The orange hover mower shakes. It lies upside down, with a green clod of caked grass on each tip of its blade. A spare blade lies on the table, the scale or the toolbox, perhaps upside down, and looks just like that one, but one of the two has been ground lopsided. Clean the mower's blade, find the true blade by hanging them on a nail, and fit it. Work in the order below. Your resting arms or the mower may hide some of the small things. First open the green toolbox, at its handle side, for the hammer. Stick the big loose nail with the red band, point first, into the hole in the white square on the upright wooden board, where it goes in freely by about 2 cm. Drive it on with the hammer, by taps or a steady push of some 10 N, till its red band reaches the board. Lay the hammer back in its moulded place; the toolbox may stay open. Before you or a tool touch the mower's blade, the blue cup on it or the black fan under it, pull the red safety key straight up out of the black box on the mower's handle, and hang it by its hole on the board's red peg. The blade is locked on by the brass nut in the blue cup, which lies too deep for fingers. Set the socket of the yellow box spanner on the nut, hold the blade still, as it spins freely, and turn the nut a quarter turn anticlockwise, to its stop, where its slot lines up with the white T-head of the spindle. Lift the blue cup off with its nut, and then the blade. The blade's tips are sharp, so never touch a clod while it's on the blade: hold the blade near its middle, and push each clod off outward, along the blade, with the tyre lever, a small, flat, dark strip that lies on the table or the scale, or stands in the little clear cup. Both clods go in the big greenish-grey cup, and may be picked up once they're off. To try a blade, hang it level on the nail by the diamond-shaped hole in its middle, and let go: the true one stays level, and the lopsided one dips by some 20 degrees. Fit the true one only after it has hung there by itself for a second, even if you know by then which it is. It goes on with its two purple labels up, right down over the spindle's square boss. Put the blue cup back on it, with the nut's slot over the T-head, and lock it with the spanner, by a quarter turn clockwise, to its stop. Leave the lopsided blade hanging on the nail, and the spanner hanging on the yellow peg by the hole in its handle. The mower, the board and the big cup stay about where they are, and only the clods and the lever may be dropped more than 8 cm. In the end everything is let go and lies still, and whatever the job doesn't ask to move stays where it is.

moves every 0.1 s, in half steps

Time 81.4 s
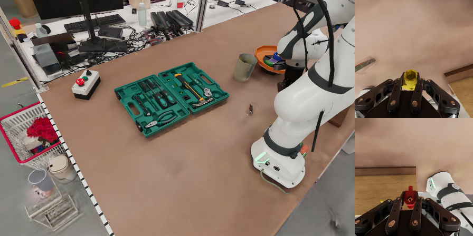C549 R760639507540585466567498574034e836523506 L654669436510596473595500533038e622519378

R509504490
R509502490
R511502489
R509502490
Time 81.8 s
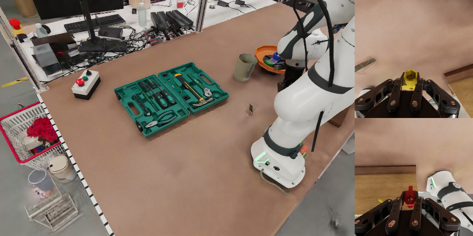C549 R762639505540585466567498574034e838523506 L654669436510596472595500533038e622519379

R509502490
R508502488
R508502488
R509504490
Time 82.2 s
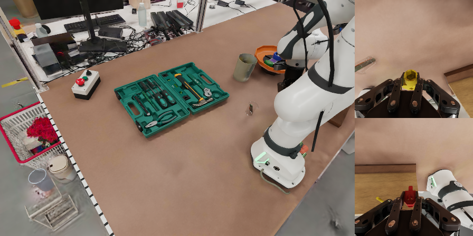C549 R764640504540585466567498574034e840524505 L654669436510596472595500533038e622519379

R511504489
R509502490
R504500494
hold
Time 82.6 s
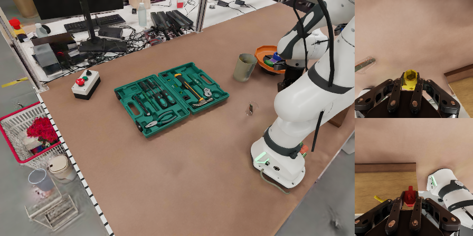C549 R765640503539586467567498574034e842525505 L654669436510596472595500533038e622519379

hold
hold
R501506497 L504480518494494496490
R501510497 L506460534488490490490
R499510498500500500516 L508446550484488485490
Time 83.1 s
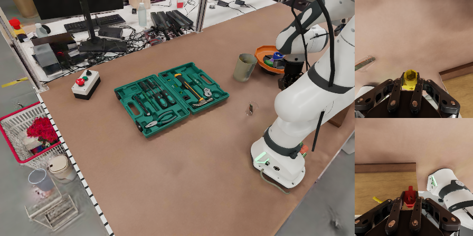C549 R765641502539585466568498574034e842525505 L655664440516593468593497538038e620519380

R497504499498500501516 L510448550482488485490
R498502501500500500516 L512454544482488485490
R498500501500500500509 L512456549482488487490
L511460553482488487490
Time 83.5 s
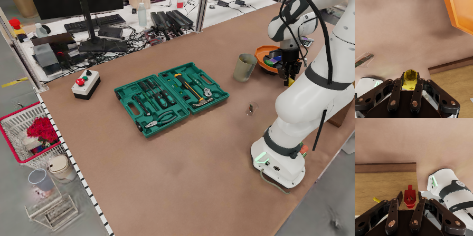C549 R765641502539585466568498574050e841525505 L657654451529586459588493547038e615521389

L513464551482488487490
R489492511 L512466555481488488490
R477482519 L511468558481488488490
R474476522 L512472560481490488490
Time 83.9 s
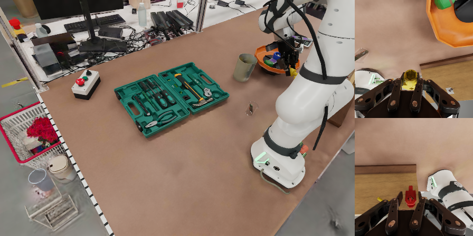C549 R762639505539585466568498574050e839524505 L660647462541577451583491556038e608527401

R474476521500500500505 L512480560481490488490
R472478521503500501505 L512482562481490488490
R469478520503500503500 L513482563481492490490
R456478512507500506507 L514486565479492491490
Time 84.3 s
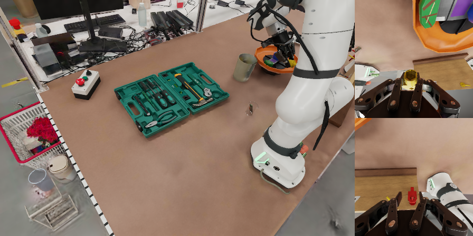C549 R755634509537587467568498573056e835523506 L662643475552565445577492563038e601538415

R445480506511500511507 L514488567479492491490
R438480500514500514505e489500489 L515492569479492491490
R438482500516500513509e493502486 L513490568479492491490
R434482499516500515509 L514488565481492490490
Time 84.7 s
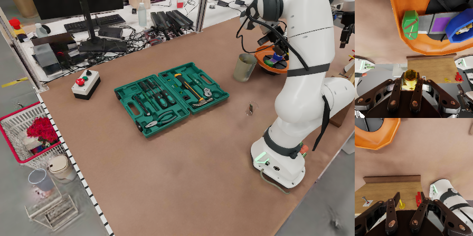C549 R742630509528593476568498573068e833522505 L665641489561552440572495569038e598553427

R430482496517500517506 L514488565481492490490
R461492498510500509500 L508496538488496496490
R461494498510502509507 L508498527490498497490
R444490498514502514507 L510494526491496499490
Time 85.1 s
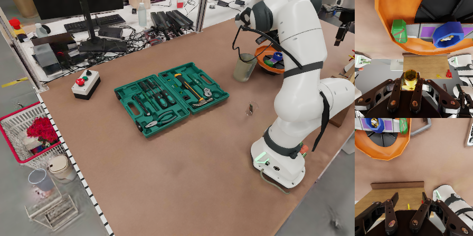C549 R731627509519597485569498573076e832522504 L667640498566543438569498572038e598565434

R424484492518500519505 L508492538490494495490
R460492491510500509500 L504502522492498496490
R460496496510502509500 L504502505
R444494493514502514500 L504498499
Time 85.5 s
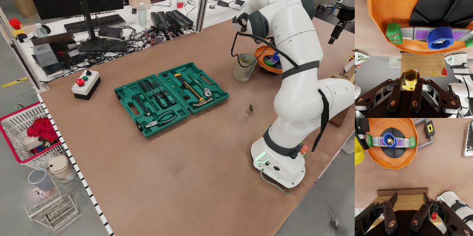C549 R720625507509599494569498572078e829522503 L668639502568539438568499573038e599572437

R425490483518500519500
R429496482517500517506
R429498486517502517506 L501504497
R428500480517502517500 L501504497
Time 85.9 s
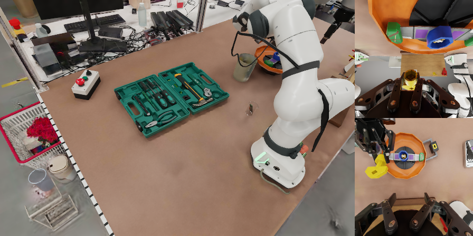C549 R705624503496600506570499572084e823521502 L668639502568539438568499573038e599572437

R460500489510500509500 L501504497
R460500489510500509500
R444498487512502515500
R426500472516502520500
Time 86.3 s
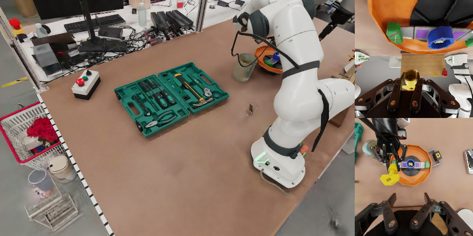C549 R695623500486598514570499571084e818521502 L668640501568539437568499573038e599572437

R458504486511500511500
R460500491510500509500
R455498489511502511500
R450500480511502513500
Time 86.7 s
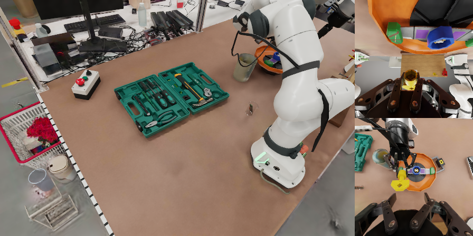C549 R685623497478595522570500571084e811521503 L668640501568539438568500573038e599572437

R462504489510500509500
R471500492507500508500
R477500489505500507500
R480500492504500505500
